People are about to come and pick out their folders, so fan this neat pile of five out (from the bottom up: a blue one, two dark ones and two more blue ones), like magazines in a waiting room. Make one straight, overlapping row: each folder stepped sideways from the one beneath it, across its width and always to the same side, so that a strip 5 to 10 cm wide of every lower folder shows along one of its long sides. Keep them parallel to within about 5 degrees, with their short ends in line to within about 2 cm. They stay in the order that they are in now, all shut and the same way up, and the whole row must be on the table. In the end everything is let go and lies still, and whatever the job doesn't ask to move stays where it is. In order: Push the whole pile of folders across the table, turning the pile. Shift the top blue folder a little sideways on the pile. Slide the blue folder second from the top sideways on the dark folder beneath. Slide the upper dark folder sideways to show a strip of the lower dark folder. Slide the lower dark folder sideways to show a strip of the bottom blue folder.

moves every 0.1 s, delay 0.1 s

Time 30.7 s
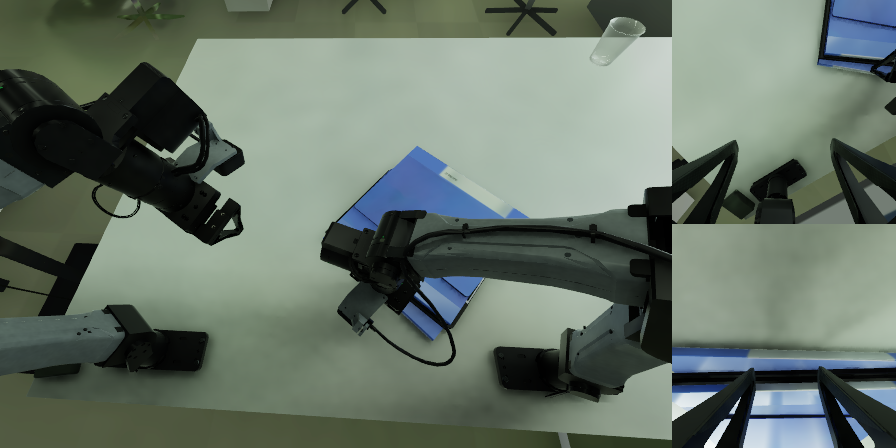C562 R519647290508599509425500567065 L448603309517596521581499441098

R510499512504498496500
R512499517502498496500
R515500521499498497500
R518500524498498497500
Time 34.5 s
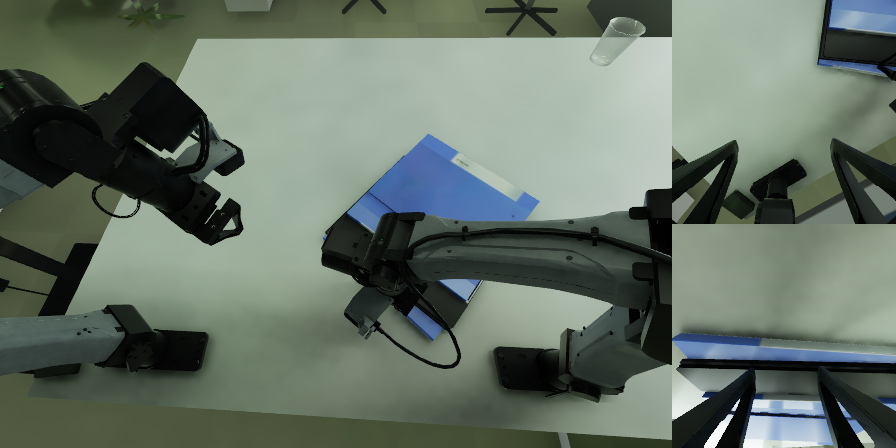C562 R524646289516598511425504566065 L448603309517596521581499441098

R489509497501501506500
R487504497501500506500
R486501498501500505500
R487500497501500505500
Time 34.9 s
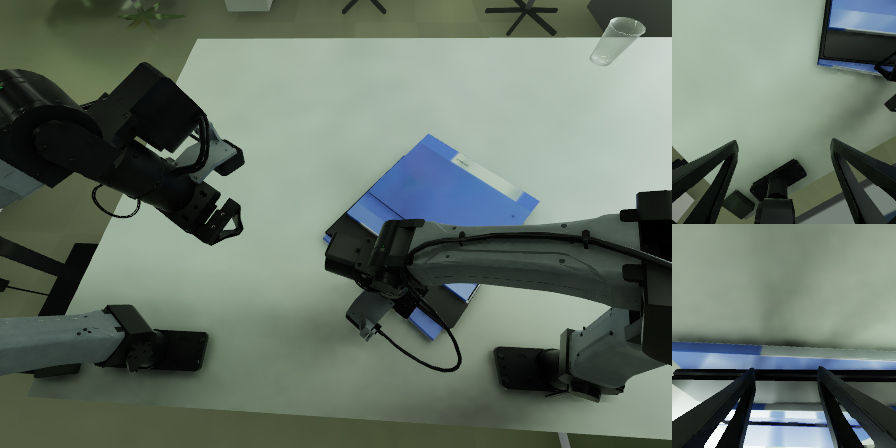C562 R524649289515598512426503567065 L448603309517596521581499441098

R488500497501500504500
R488500497500500504500
R489500497500500504500
R490500498500500504500
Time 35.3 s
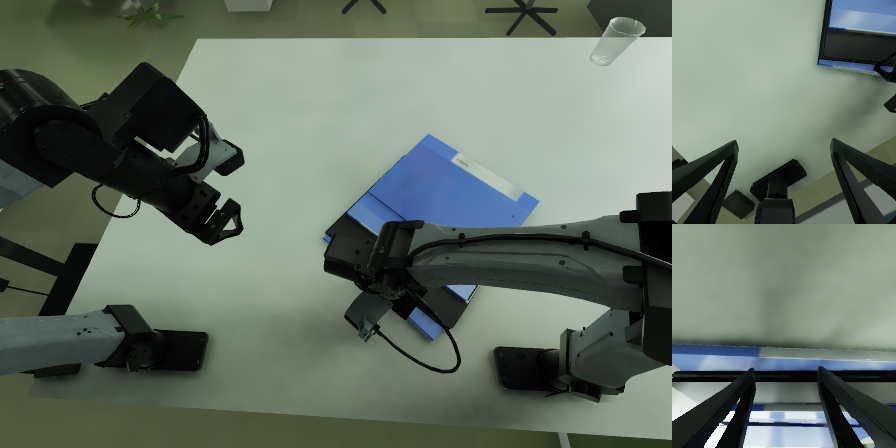C562 R523649289514598512426502567065 L448603309517596521581499441098

R492500498500500503500
R494500499
R496499499
R498499500
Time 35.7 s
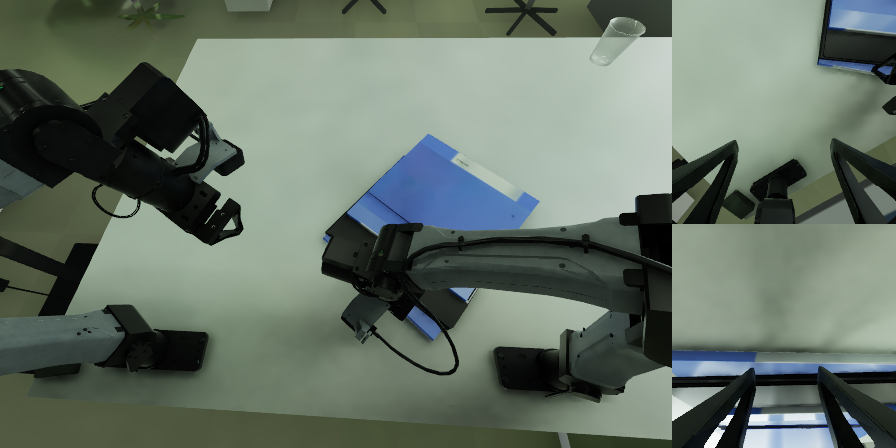C562 R522649289512598513426500567065 L448603309517596521581499441098

hold
hold
hold
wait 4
R500501505497499502500
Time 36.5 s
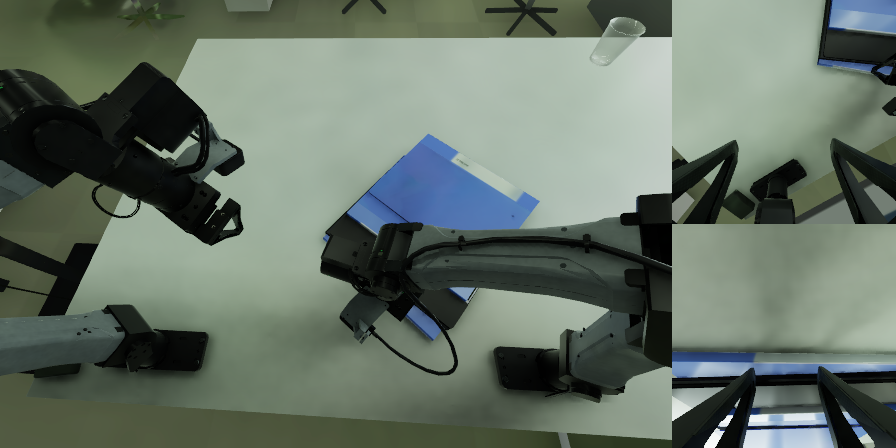C562 R521648289511599513426499567065 L448603309517596521581499441098

R500502510494498504500
R503502515494497503500
R506501520497498502500
R508500520498497501500
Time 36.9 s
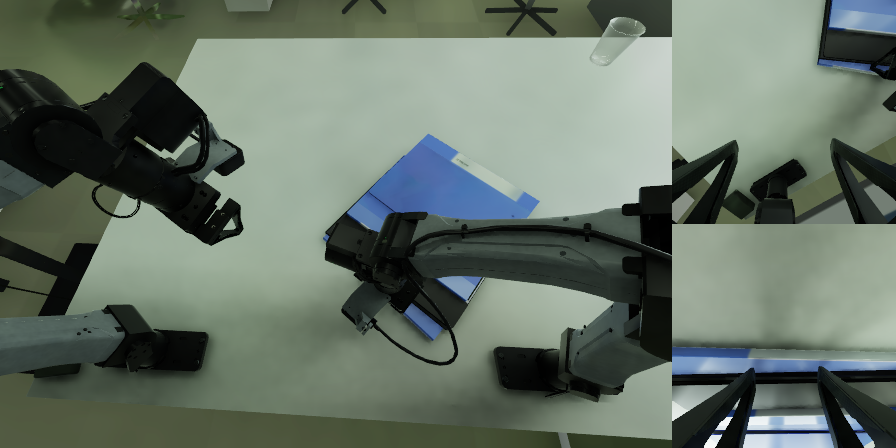C562 R522649292509599509426501567065 L448603309517596521581499441098

R509501520497497502500
R512501522498498501500
R513501523498499501500
R511501518
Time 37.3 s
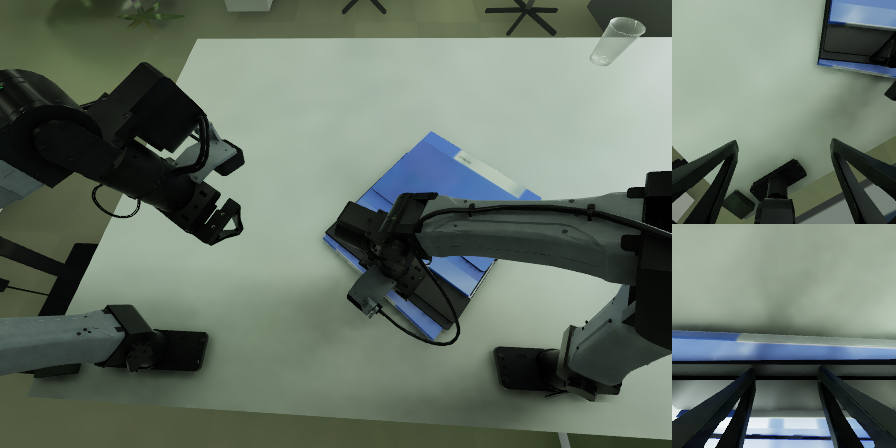C562 R524649296506600503426502567065 L448603309517596521581499441098

R508501512
R505501507
R505501506
R505501506
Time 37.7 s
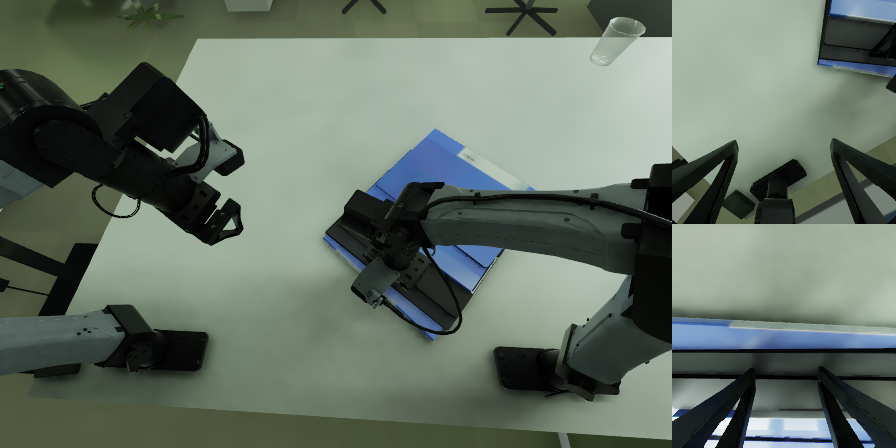C562 R525649299505600502426502567065 L448603309517596521581499441098

R505501506
R505501506
R505501506
R504501505
